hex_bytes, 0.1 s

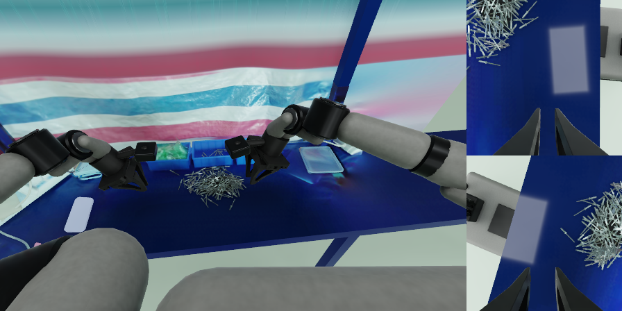R 47 448 364, -38 91 -17, -40 1 92, 22. L -231 472 355, 42 90 5, 10 1 -99, 13. Base. Camera 626, 0 71 70, 100 0 0

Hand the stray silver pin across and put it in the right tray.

800800800800800800C48800800800800800800D9283E7FF7FA
